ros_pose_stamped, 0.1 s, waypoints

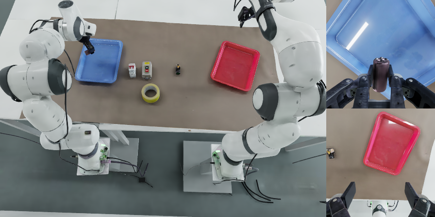R 547 -411 386, -3 -1 -100, 2 -100 1, 88. L 572 461 108, 0 0 -100, -73 -68 0, 30. Camera -183 -6 1142, 35 0 -94, 4 -100 2
right_pose: {position: {x: 0.5472, y: -0.4105, z: 0.3863}, orientation: {x: 1.000, y: 0.012, z: -0.013, w: 0.005}}
right_gripper: {position: 0.0882}
left_pose: {position: {x: 0.5719, y: 0.4612, z: 0.1077}, orientation: {x: -0.916, y: 0.401, z: 0.000, w: 0.002}}
left_gripper: {position: 0.0298}

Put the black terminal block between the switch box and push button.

right_gripper: {position: 0.0881}
left_pose: {position: {x: 0.5757, y: 0.4615, z: 0.1119}, orientation: {x: -0.916, y: 0.401, z: -0.001, w: 0.001}}
left_gripper: {position: 0.0000}
